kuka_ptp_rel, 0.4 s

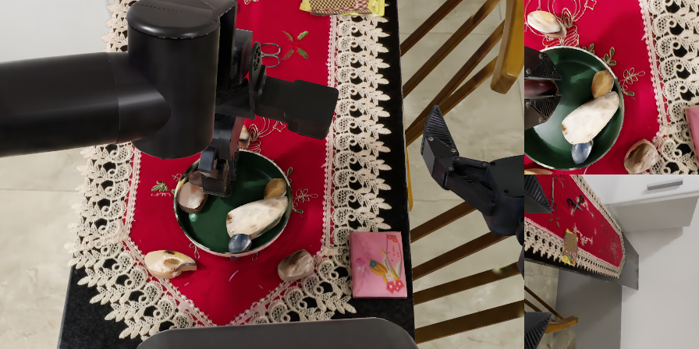R joints 3 -7 -10 -158 -17 74 4, 479 -217 204, 95 15 -25, 15 -99 -2, 103. L joints -98 22 -106 -94 24 54 -63, 486 56 25, 0 0 -100, -97 24 0, 18. Camera 0 -5 879, 50 1 -87, 0 -100 -1

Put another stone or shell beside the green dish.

L: PTP_REL {A1 -5.51, A2 9.27, A3 -0.29, A4 -10.65, A5 0.80, A6 1.49, A7 -2.01}
L: GRIP(0.0)
